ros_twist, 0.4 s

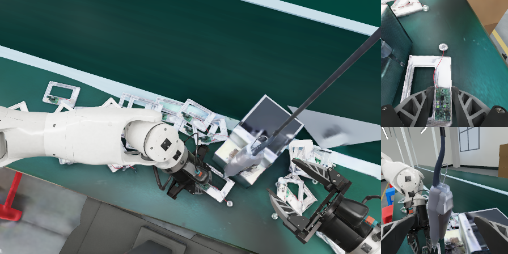R 307 -233 237, 41 89 -19, 89 -44 -15, 82. L 270 -94 23, -17 -55 -81, -96 29 0, 23. Camera 185 -83 832, 27 9 -96, 32 -95 0

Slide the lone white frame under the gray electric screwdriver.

right_twist: {linear: {x: 0.007, y: 0.022, z: 0.001}, angular: {x: 0.05, y: 0.01, z: 0.09}}
right_gripper: {position: 0.082}
left_twist: {linear: {x: -0.010, y: -0.014, z: -0.034}, angular: {x: 0.00, y: -0.01, z: 0.16}}
left_gripper: {position: 0.000}
